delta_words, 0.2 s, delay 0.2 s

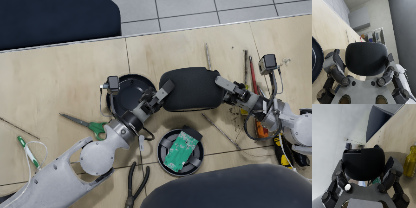R 149 724 299, -85 3 53, 16 97 21, 117. L 26 725 287, 67 2 74, 21 -96 -16, 118. Camera 856, 0 95 32, 100 0 0

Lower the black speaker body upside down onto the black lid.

R left 9 up 12 near 17 tipnear 15 cw 4 tipleft 1 close 4 L right 11 up 11 near 22 tipnear 15 ccw 7 tipright 5 close 5
